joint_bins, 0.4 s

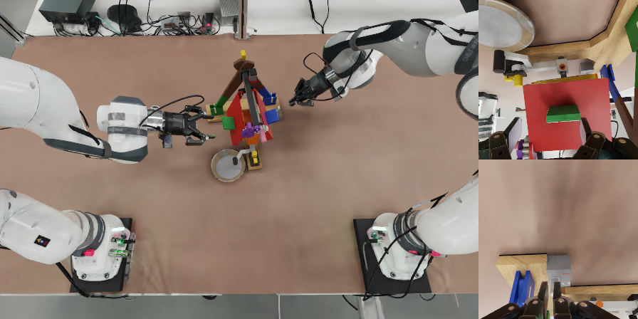R joints 12 27 10 -119 58 138 54, 517 -194 90, -11 64 -76, -99 -17 0, 7. L joints -25 2 -11 -150 -119 133 -20, 355 121 183, 13 -89 -43, 99 11 7, 68. Camera -53 19 934, 35 1 -94, 0 -100 -1

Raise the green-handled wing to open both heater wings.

128 128 128 128 128 128 128 21 129 130 129 129 128 126 125 205
